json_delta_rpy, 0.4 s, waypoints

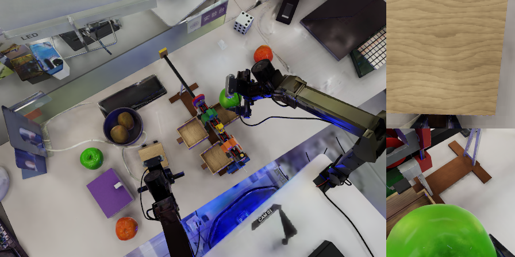R 448 -163 124, 47 49 -74, 73 -69 1, 78. L 416 194 14, 52 -17 -83, -32 -95 -1, 18. Camera 277 158 1062, 17 -16 -97, -63 -77 1

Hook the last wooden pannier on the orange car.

{"right": {"position": {"x": -10.5, "y": 17.4, "z": -0.6}, "rotation": {"roll": 1.7, "pitch": -0.6, "yaw": 3.9}, "grip": 0.44}, "left": {"rotation": {"roll": -0.1, "pitch": 0.2, "yaw": -0.5}, "grip": 0.00}}
